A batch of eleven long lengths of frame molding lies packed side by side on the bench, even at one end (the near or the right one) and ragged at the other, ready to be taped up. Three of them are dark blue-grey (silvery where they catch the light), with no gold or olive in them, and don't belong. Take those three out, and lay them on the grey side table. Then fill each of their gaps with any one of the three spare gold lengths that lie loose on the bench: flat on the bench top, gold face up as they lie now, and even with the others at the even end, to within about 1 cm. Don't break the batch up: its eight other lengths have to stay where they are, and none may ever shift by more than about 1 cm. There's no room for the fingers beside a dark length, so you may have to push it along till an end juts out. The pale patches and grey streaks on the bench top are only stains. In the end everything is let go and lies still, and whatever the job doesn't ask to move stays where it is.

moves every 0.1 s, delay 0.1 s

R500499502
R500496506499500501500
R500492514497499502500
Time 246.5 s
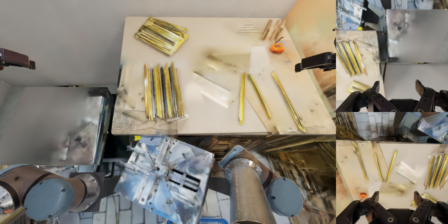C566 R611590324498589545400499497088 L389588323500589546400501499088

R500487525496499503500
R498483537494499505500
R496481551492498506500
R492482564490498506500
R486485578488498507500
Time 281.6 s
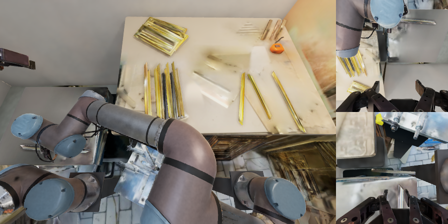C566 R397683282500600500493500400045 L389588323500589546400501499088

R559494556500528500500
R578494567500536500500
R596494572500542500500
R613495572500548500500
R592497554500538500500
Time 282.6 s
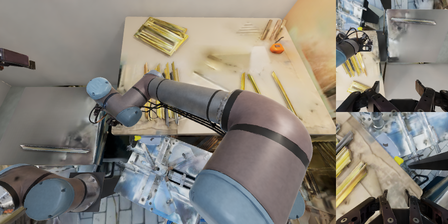C566 R452681315500600500424500435045 L389588323500589546400501499088

R608506510500540500500
R613508503500542500500
R611509496500541500500
R601509490500537500500
R584509487500531500500
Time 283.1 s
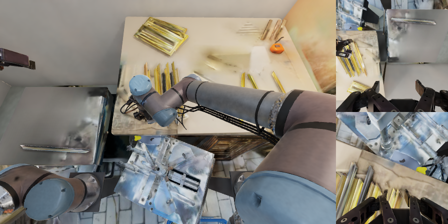C566 R484683316500600500404500472045 L389588323500589546400501499088

R561507488500523500500
R539505492500515500500
R522503495500509500500
R511502497500505500500
R506501499
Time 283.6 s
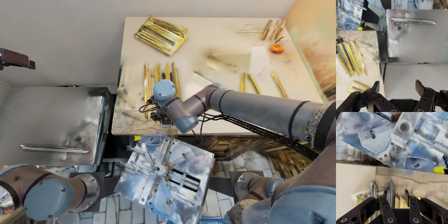C566 R498684313500600500400500491045 L389588323500589546400501499088

R503501500
hold
hold
hold
hold
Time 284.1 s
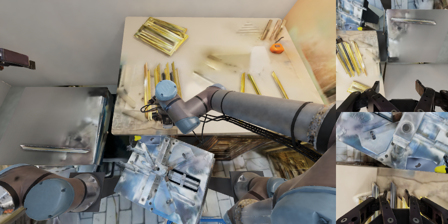C566 R499685314500600500400500492045 L389588323500589546400501499088

hold
R499506500
R499512500
R499518499
R500523499
R500518499499500500460
R500513499499500500460
R500508499499500500460
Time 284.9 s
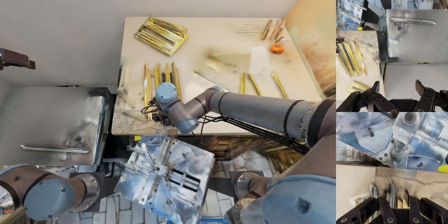C566 R499689314500600500400500492045 L389588323500589546400501499088

R500505499
R500503499500500500470
R501502499500499500483
R501502499500499499483
R501502499500499499483
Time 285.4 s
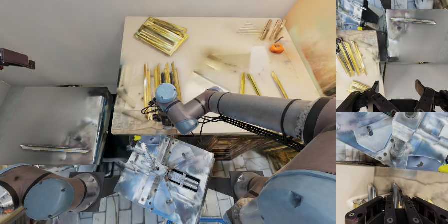C566 R499690314499600500400499492017 L389588323500589546400501499088

R501502499
R501502499
R501502499
R501501499
R501489499
R501476499
R494461497
R486446497
R479445495
